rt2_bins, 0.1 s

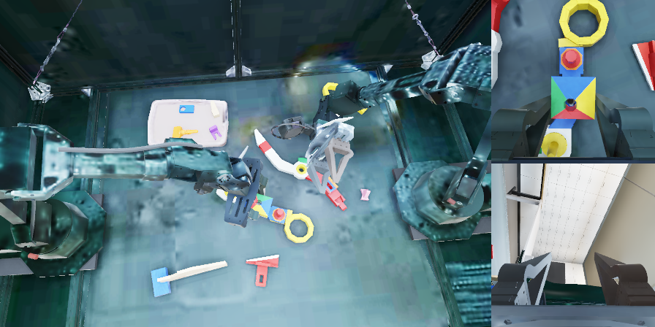R 19 -154 183, -95 27 15, 8 -26 96, 55. L 15 -15 70, -11 -32 -94, -93 36 -1, 45. Camera -168 27 795, 37 -3 -93, -9 -100 -1

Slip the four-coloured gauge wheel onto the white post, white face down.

0 128 128 128 128 128 128 0 128 128 126 128 128 128 105
